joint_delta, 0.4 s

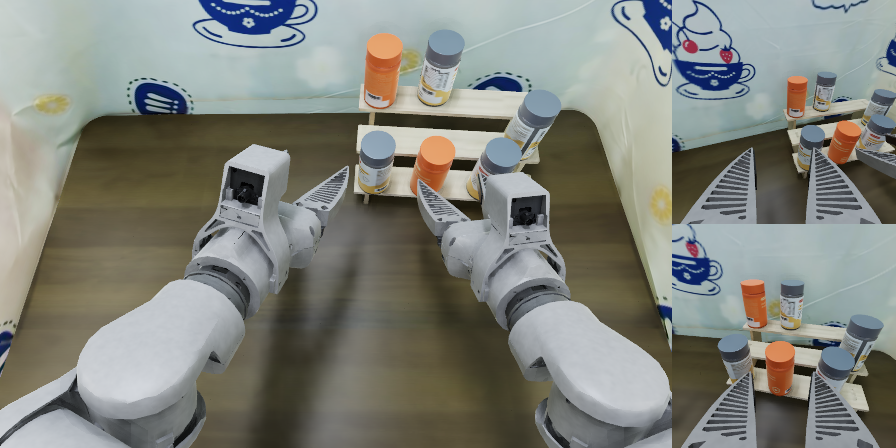R joints -92 2 -20 -130 -2 -51 -13, 531 -72 155, 85 10 -52, 11 -99 0, 75. L joints 89 20 7 -141 -23 58 8, 528 118 207, 82 -26 -50, -31 -95 0, 72. Camera 227 78 663, 44 2 -90, 0 -100 -2

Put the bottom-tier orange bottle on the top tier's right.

R503498497509499510502501 L500500500500500500500501
